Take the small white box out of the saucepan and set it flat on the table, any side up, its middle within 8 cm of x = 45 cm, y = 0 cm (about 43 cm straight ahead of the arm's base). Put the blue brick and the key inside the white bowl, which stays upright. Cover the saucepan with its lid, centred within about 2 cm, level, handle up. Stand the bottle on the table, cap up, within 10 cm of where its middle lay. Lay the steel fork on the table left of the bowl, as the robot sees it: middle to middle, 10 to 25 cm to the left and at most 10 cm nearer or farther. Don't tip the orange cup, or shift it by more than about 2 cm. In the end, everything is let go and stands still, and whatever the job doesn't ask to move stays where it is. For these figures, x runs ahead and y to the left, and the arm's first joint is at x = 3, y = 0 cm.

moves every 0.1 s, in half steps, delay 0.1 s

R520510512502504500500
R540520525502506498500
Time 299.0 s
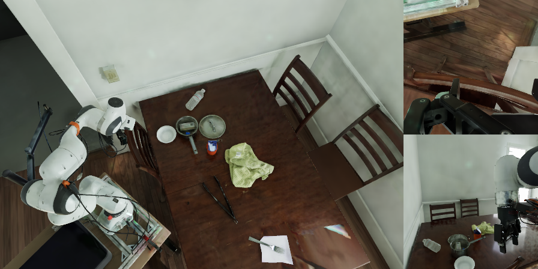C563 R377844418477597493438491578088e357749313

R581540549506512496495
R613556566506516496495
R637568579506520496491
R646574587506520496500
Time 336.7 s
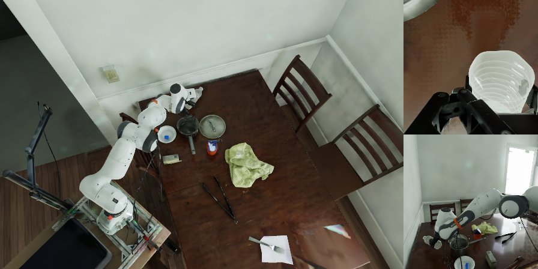C563 R473910523520593530417500555061e414807404

R500506500
R500506500
R500506500
R500504502
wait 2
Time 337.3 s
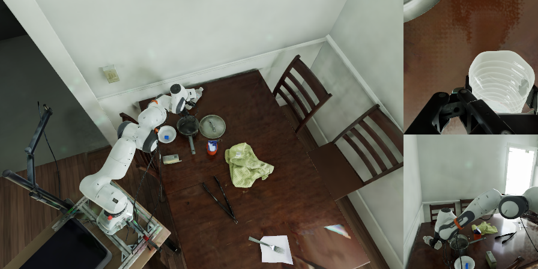C563 R474910523520593530417500556061e414807404

hold
hold
hold
hold
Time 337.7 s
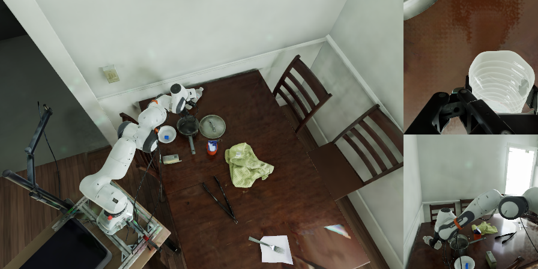C563 R474910523520593530417500556061e413808405

hold
R476498494500512500490
R454494489500526500490
R436492483500534500490
R426486475498538500490
R427480467500540500490
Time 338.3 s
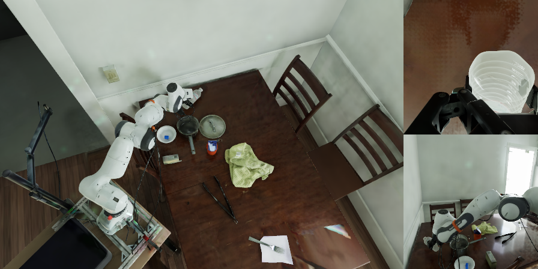C563 R466912525524593527426500567061e408806407

R435474459500540500490
R423474449500554500490
R409476442498568500490
R399480438498578502490
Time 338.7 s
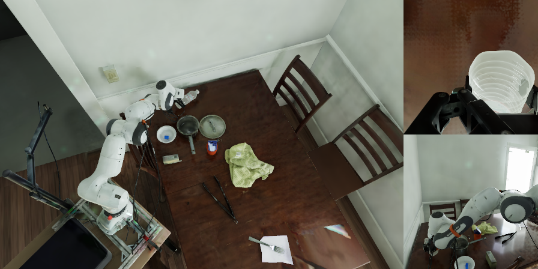C563 R455910524531593521445499583061e397802409

R395482438498582502490
R397490438498580502490
R403498438500578502490
R411516440500568504490
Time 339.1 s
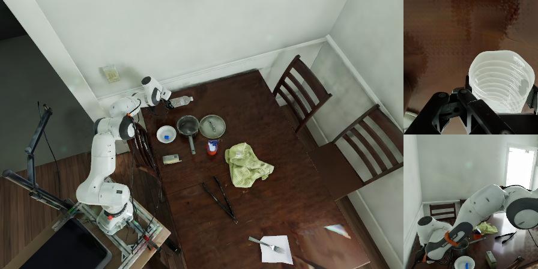C563 R437909519537593507482500598061e383799411

R417532444500562504490
R447544451500548504490
R473552462500538502490
R497550472500526502490
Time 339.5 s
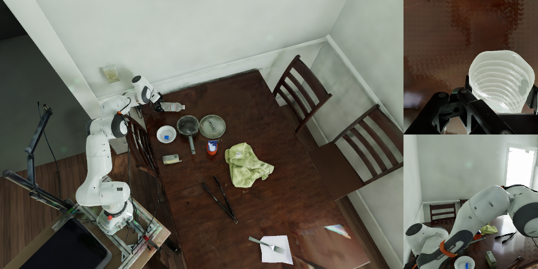C563 R425914514537593498508499600061e376799412

R510546480498516502490
R514528488500508502490
R512514494
R508506496
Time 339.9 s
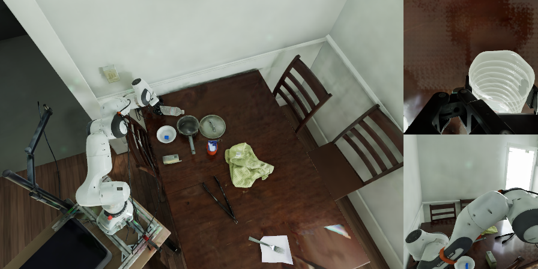C563 R425919512537593495513500599061e375802413

R508504498
R506504496500504504528
R506504496500502504528
R506504496500502502528
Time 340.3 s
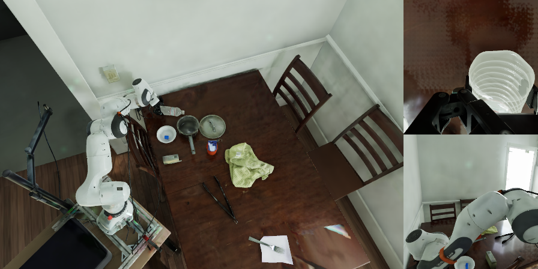C563 R425919512536593495514500599067e375802413

R504502498500500502521
R500502498500500502512
hold
hold
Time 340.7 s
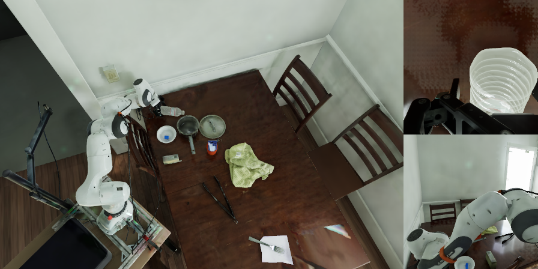C563 R426920512536593495515500599088e376802413

hold
R502492500500498510500
R506484500502496520500
R516474500505496534500
R526460498507498546500
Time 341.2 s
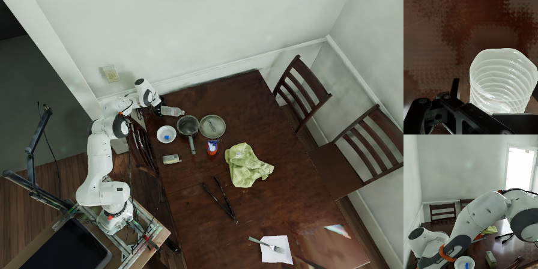C563 R427920512529596495514501599088e380802412

R534456495507498554500
R536454493507498556500
R536464491507496556500
R532474491507496554500
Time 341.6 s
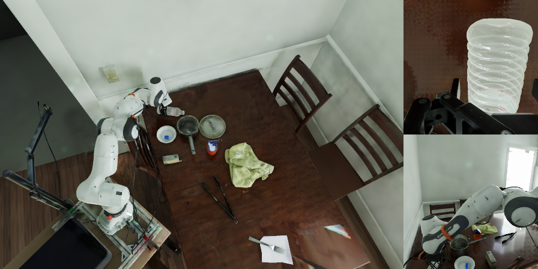C563 R434916511502600500514500599088e393800410

R530484493505496554500
R530490495505496552500
R526500504505496546500
R524512508507498542500
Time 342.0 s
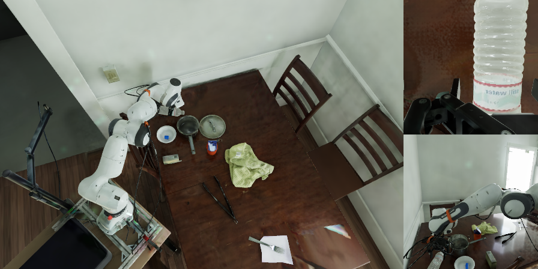C563 R441912509475597503512500599088e407803406

R518528510505498528500
R516540512502498518500
R508542512500498510500
R500540514
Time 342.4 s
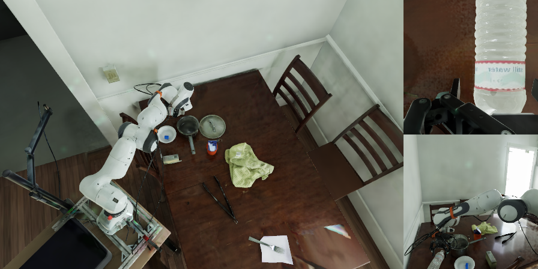C563 R445916508464593505511500599088e414812405

R496528512
R494516510
R494506506
R494500502
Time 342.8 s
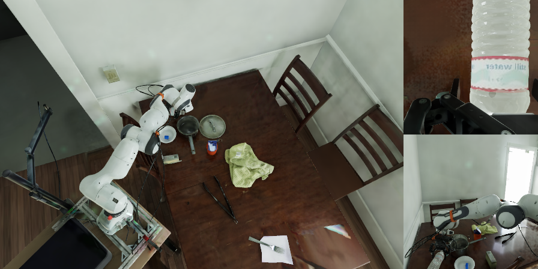C563 R445920510463593505511499599088e415819406

R494498500498500500460
R494498498496500500460
R494500498496502500460
R498502500498502500460
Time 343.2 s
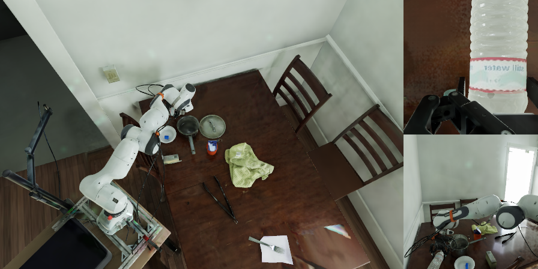C563 R445919510462592505510499599067e415819406

R498504500498502498460
R500506500498502498460
R500504500498502498460
R500506498498502498460
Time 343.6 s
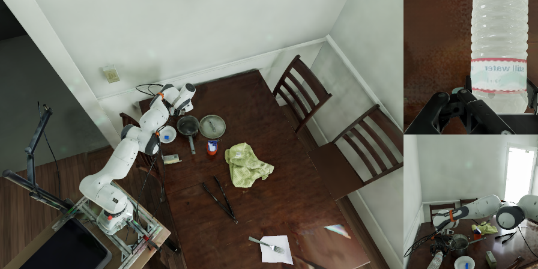C563 R444919510462592505511500599061e415819406

R498484494
R496462488
R494430480
R491400472
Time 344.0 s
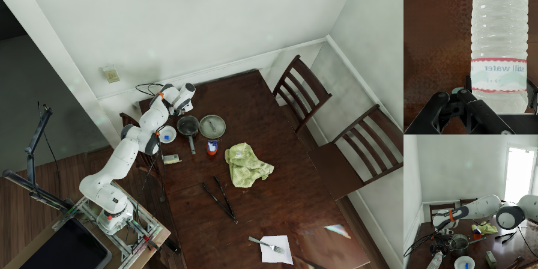C563 R444917510462592505511500599061e415817406

R491388466
R491390462
R489412458
R491436456
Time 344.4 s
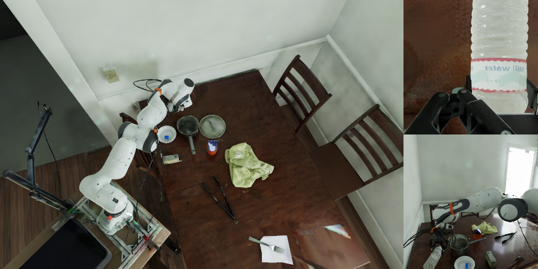C563 R444903511463593506512498599061e414808405

R493462458
R495478462
R497484466
R499486470
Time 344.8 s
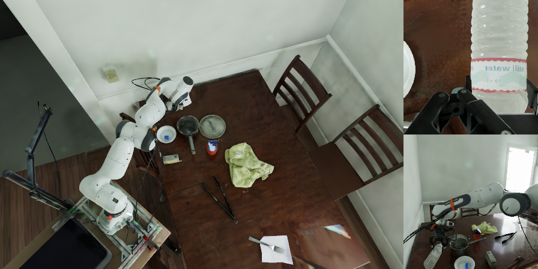C563 R443900509463593505511499599061e413802403

R500486474
R498492476
R494504478
R492516482
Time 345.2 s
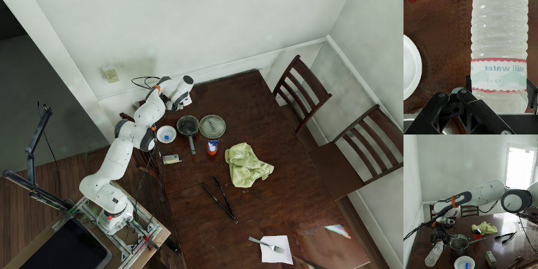C563 R444896507463593505512499599061e413799402

R494522490
R498518498
R500510504
R502502508
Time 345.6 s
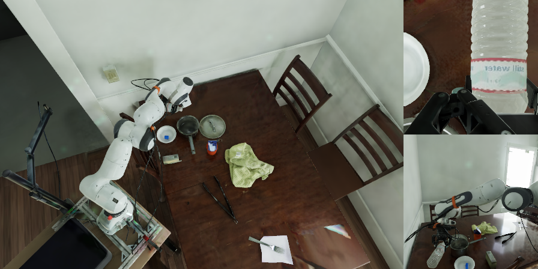C563 R442899504463593503512501599061e413797402

R502500510
R502500508
R500500508
R500500508
R500500508
R500500508
R502500506
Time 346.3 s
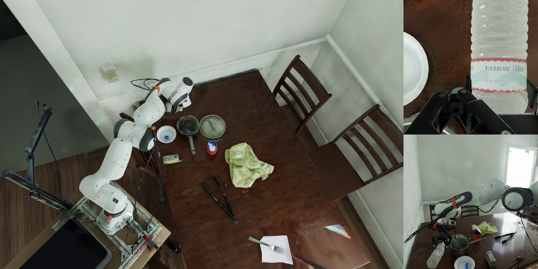C563 R443898505463593504511500599061e413797402

R502502504
R502504502
R500506500
R500504500
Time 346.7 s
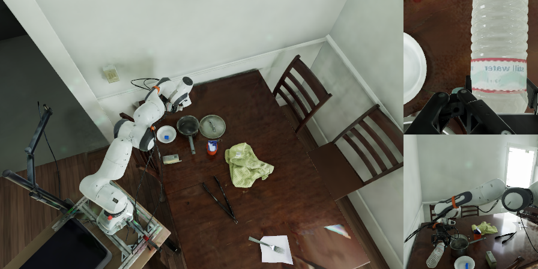C563 R443898506463593504511500599061e413798402

hold
hold
hold
R498498498
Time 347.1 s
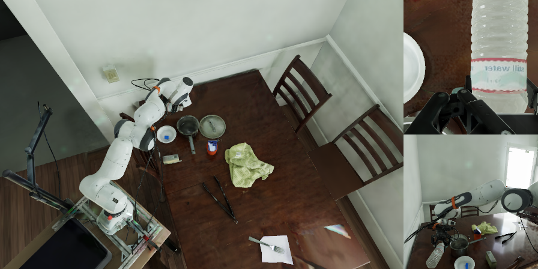C563 R443899506463593505511500599061e413798402

R498498496
R498498496
hold
hold
hold
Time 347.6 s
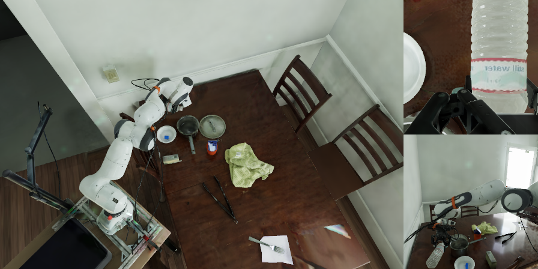C563 R443899506463593504511500599061e413798402

hold
R514484510502496486490
R528472519503492472490
R547452533507488448490
R557436545511484432490
R561426549511482424490
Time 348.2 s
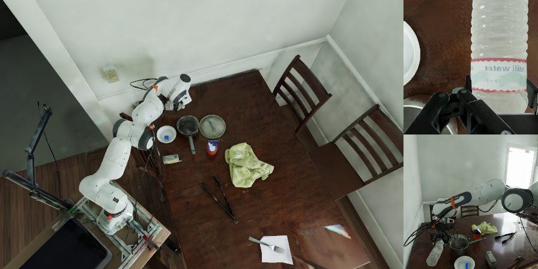C563 R450894510481598505506496600061e409797403

R559422543511480422490
R565434539511480422490
R569444535511478422490
R573462535511478422490
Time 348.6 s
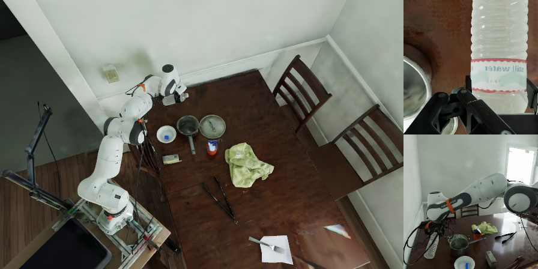C563 R459883520521597511493490599061e399793406

R573472535511478424490
R573486541511478424490
R575498547511476424490
R575516555513474424490
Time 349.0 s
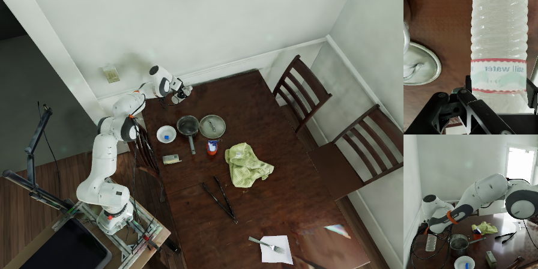C563 R471878526556581518481491598061e391796409

R577530563511474422490
R571538563511474426490
R565540569509474430490
R547540565507476444490
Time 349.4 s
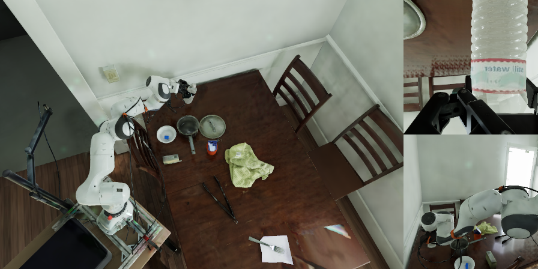C563 R483881532580554527471496596061e386809413

R533540557505478456490
R519544546503482472490
R515546536502484484490
R510542526500488492490
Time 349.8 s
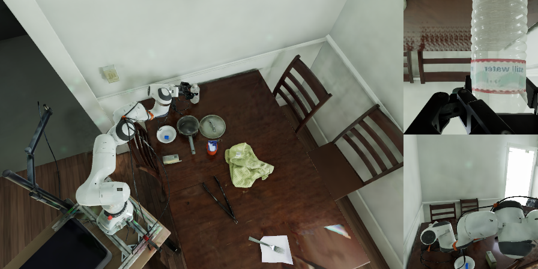C563 R486888537586539532465500594061e386824415

R514536520500490496490
R516520514500492498490
R516510510500494498490
R514504506
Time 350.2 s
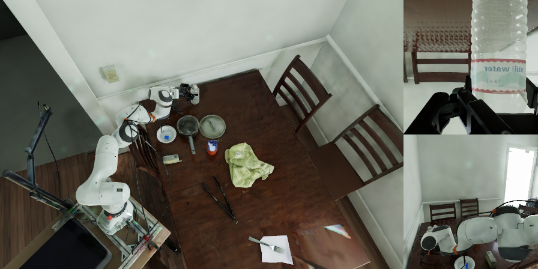C563 R486892539586538534463500593061e389829415

R512504504
R512506502
R512506500
R512506500
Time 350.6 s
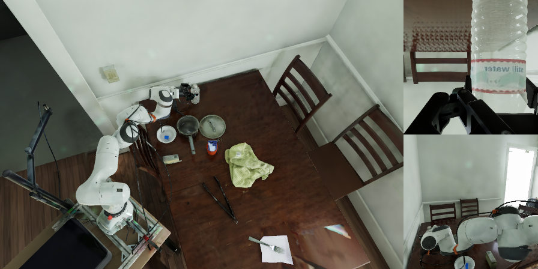C563 R486892539586538535463499593061e390830415

R508504500
R504504502
R500504502
R498504502
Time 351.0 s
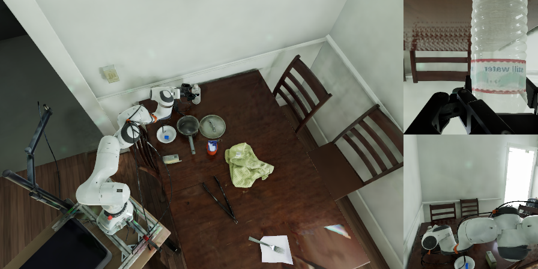C563 R488892539586538535462500593061e391831414

R496504502
R496504500
R496504500
R496504500
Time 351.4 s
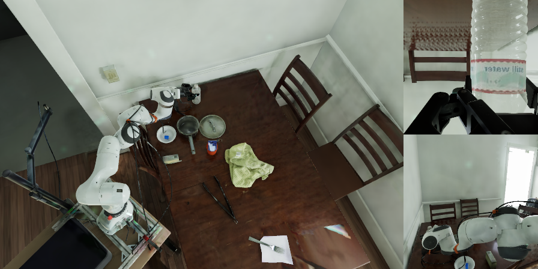C563 R488892540586538536462500592061e391831414

R498504500
R498504500
R498502498500500500527
R498502498500500500527
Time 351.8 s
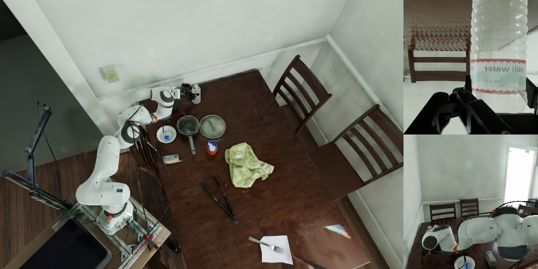C563 R488892540586538536461500592061e391831414

R498502498500500500527
R500500496500502500521
R502492498500502500512
R502488500
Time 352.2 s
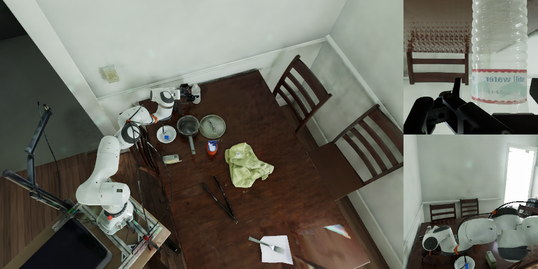C563 R487894540585538536460501592089e391831414

R482478490
R462468483
R435460469496496502500
R417454456488490504500
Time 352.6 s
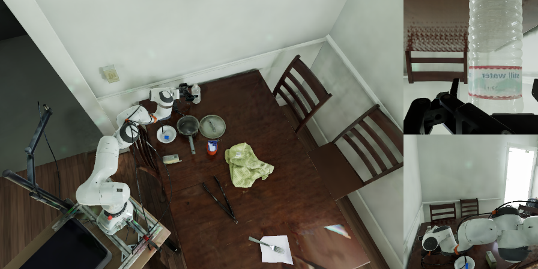C563 R483892540585537538459500591088e386827415

R409442430472474511500
R406432404456460517500
R436424373448452521493e465270451
R463422353444450525493
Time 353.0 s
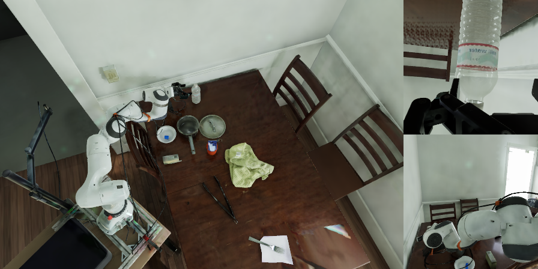C563 R472882535577544547443513581087e377810413

R479446360450456527488
R482462382456460527494
R480474406464462523495
R483478420468464519500
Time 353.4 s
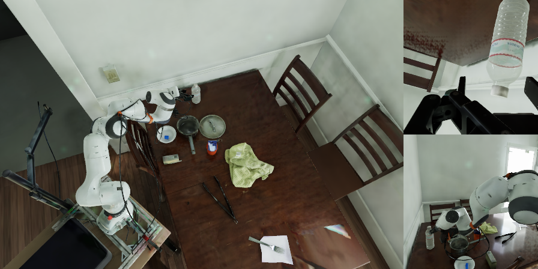C563 R476875519562561548427523565075e386786405

R491486428468462517493
R503492430468462515493
R515496430466462513495
R521498430466464511500
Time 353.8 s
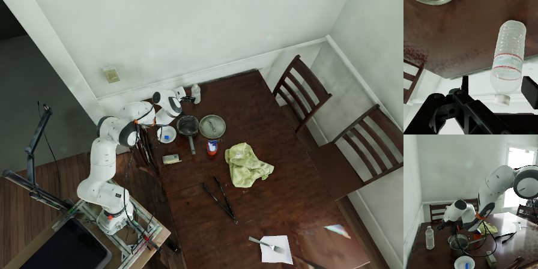C563 R479873510549572549415525547068e403776393

R523508434466462511493
R523518438464462513493
R523528442464462513494
R525532446464462513500
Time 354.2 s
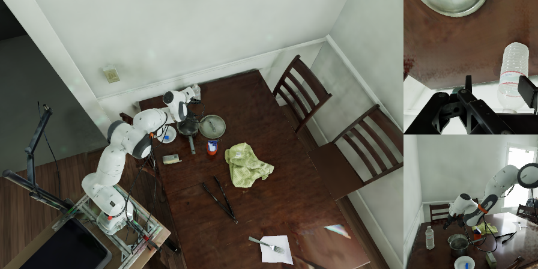C563 R487874501537582544408527527061e418773382

R531542455466460513493
R539548465468462515493
R548552473470462515493
R554554477470462515500
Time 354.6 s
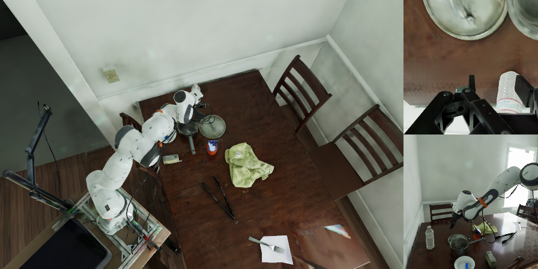C563 R494878492526590535403525506054e427776376

R570566473466456519494
R583574466460450521494
R574566477466456519492
R558556491476466516500
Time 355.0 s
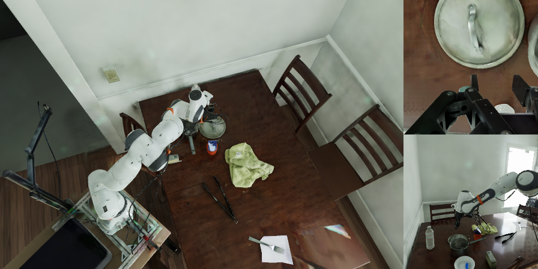C563 R506886484514597520404518480047e435786375

R538546501482472514500
R528540503484476514500
R522532506486480512500
R518526506488482510500
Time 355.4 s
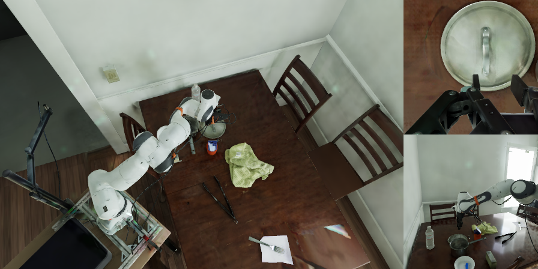C563 R513892481508599512406511468044e439797379

R508520510492486508500
R500516512494490508500
R494510512496494506500
R490508512498496506500
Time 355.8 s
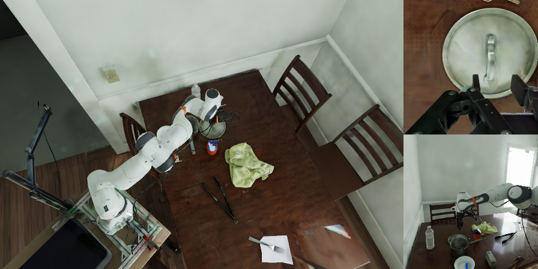C563 R516893480505599509407508463044e440804381

R488506510
R486506508
R488506508
R492504506
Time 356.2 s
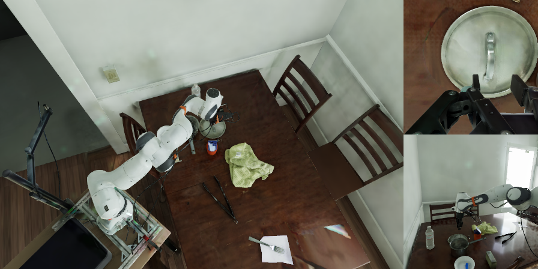C563 R514894481503600509408507462044e439806383

R496502504
hold
hold
hold
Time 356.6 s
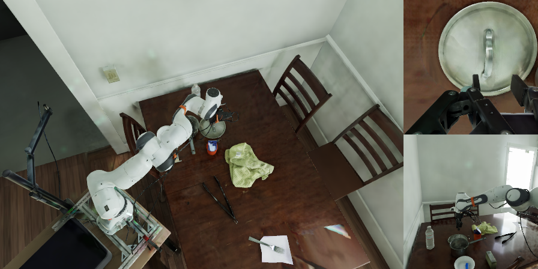C563 R514894482503600509408506462044e439807383

hold
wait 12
R500528500508500496500
R500558502514502494500
R502582504516502492500
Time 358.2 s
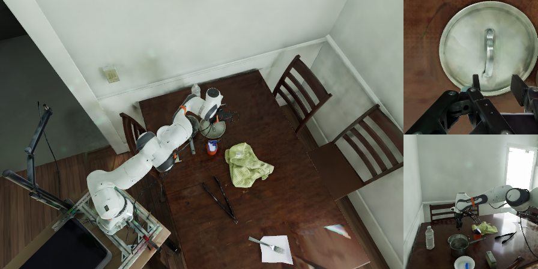C563 R514897483504599512408508462044e440807383

R500594504514502494500
R500584508510504494500
R500572514508504496500
R502554518506502496500
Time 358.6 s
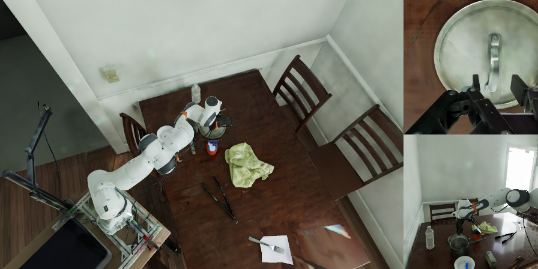C563 R514910482505599516408510462044e441810381

R506544520504502496500
R510526520504502494500
R512514520504502492500
R514506520504502492500
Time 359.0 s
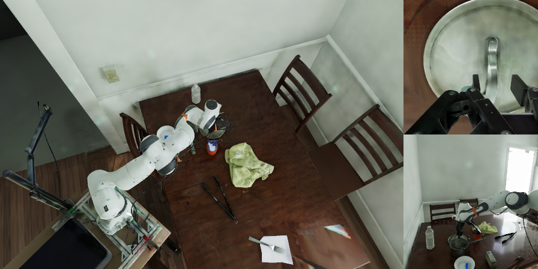C563 R513915482504599517408510463044e442813382

R514502518502502494500
R514502516502502494460
R512504516502502494460
R510506512502502494460
